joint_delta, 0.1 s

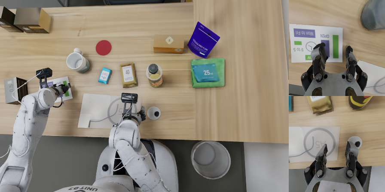R joints -89 -92 58 -111 -108 32 80, 362 -70 72, 50 -3 -87, -6 -100 0, 60. L joints 68 -65 -74 -84 60 27 -64, 487 342 32, 43 12 -89, 27 -96 1, 60. Camera 305 -200 936, 14 10 -98, 1 -99 -10

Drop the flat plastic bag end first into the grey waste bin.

R476481505520490508462501 L500500500500500500500501
